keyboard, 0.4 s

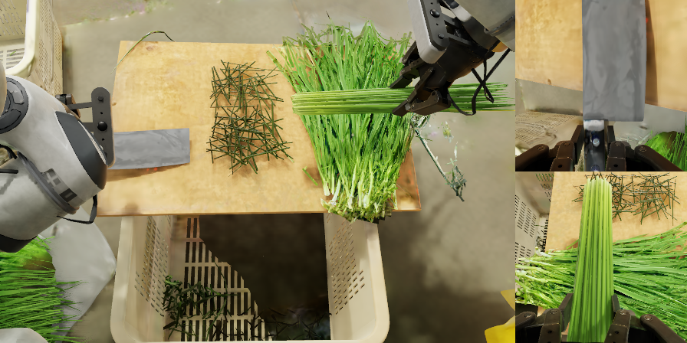R 248 699 509, -42 91 -1, -2 0 100, 45. L -310 800 482, -7 91 40, 9 41 -91, 29. Camera 863, 1 88 47, 100 -2 0

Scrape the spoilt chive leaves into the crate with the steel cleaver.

R> x40 L> a1 f2 w106 e2 x29
